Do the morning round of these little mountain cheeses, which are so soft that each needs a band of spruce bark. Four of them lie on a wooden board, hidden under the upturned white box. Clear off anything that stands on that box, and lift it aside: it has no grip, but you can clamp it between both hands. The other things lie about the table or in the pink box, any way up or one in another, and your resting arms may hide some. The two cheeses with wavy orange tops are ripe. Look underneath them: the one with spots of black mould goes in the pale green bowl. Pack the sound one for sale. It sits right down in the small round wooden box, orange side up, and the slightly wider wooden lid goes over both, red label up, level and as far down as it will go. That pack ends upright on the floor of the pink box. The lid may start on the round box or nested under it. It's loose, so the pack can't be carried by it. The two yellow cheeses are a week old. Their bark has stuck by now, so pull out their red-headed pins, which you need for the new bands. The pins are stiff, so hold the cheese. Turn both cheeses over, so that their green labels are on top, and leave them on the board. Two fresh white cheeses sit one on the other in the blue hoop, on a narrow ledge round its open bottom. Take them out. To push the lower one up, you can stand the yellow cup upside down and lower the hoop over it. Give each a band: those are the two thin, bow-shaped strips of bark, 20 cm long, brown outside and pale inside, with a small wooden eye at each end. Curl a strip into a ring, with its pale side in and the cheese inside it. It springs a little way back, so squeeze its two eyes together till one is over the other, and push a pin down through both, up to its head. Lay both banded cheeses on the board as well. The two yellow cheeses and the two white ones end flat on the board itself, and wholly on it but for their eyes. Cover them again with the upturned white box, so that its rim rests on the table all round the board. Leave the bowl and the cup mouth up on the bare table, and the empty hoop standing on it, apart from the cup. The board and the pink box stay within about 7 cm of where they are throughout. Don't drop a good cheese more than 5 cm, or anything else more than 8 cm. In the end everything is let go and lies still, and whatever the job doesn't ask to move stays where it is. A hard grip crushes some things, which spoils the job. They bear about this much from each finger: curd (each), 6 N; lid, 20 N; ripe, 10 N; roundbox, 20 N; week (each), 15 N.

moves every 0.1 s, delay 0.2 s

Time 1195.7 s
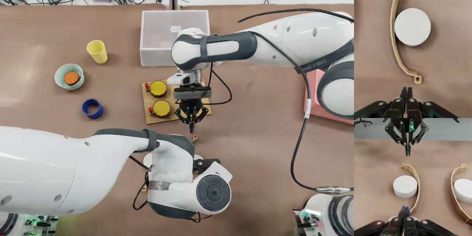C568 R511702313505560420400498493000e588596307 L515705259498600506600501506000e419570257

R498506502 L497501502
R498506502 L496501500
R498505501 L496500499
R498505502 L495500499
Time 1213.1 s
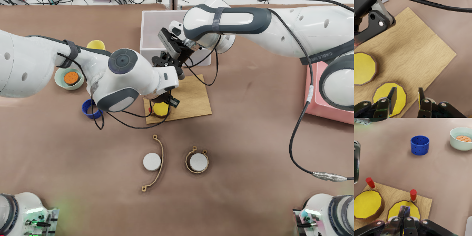C568 R478697370439571465450500587000e592600311 L490694343530594518577487437033e392564285

L461489519507528496500
L462492520508530495500
L463496520507532495500
L467500518507534495500
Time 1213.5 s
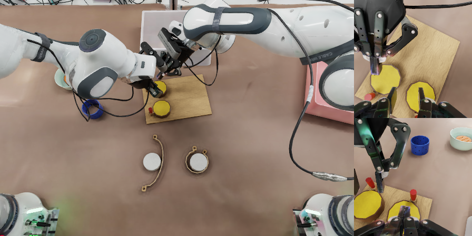C568 R478697370439571465450500587000e592600311 L478690353538591514554491416033e378564292

L472502516506534495500
L477504517505530495500
L481505519505526495500
L488511514504520495500
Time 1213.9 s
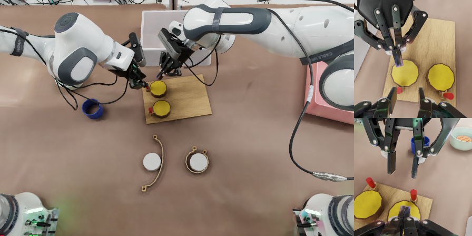C568 R478697369439571465450500587000e592600311 L465689361544589507524496403033e362567298

L495518508503516496500
L502519500502511497500
L507516495501507498500
L506511494501504499500
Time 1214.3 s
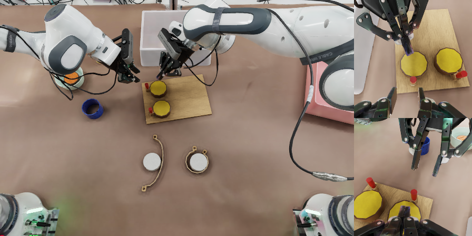C568 R479697369439571465450500587000e592600311 L459692368548588501505499400033e352574304

L504507495502503501500
L503504497502502501500
L502503497502502501500
L502503497
